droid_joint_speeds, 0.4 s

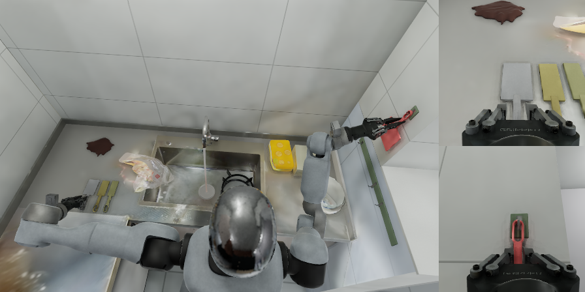R joints -30 72 31 94 -15 -34 62, 499 -594 767, 10 -88 47, -99 -10 1, 14. L joints 67 12 48 -64 -112 -20 40, 300 772 237, 68 0 -73, 0 -100 0, 29. Camera -149 42 1443, 57 3 -82, 8 -100 2

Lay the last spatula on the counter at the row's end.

[0.00, 0.05, -0.06, 0.10, 0.00, -0.08, -0.01, 1.00, -0.02, 0.28, 0.09, -0.22, -0.09, -0.03, 0.07, 0.71]
